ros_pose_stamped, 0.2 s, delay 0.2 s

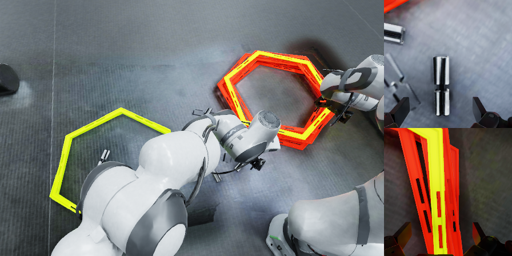R 367 -703 81, -2 -2 -100, -93 -36 3, 88. L 317 -267 41, -3 2 -100, -89 -46 2, 88. Camera 122 43 925, 43 -16 -89, -35 -94 0
right_pose: {position: {x: 0.3673, y: -0.7029, z: 0.0811}, orientation: {x: 0.825, y: -0.565, z: -0.003, w: 0.015}}
right_gripper: {position: 0.0884}
left_pose: {position: {x: 0.3171, y: -0.2675, z: 0.0413}, orientation: {x: 0.853, y: -0.522, z: -0.020, w: 0.001}}
left_gripper: {position: 0.0884}

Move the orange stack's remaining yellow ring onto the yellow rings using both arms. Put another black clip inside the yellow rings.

right_pose: {position: {x: 0.3728, y: -0.7018, z: 0.0639}, orientation: {x: 0.836, y: -0.548, z: -0.001, w: -0.003}}
right_gripper: {position: 0.0880}
left_pose: {position: {x: 0.3244, y: -0.2813, z: 0.0163}, orientation: {x: 0.856, y: -0.517, z: -0.002, w: -0.001}}
left_gripper: {position: 0.0878}
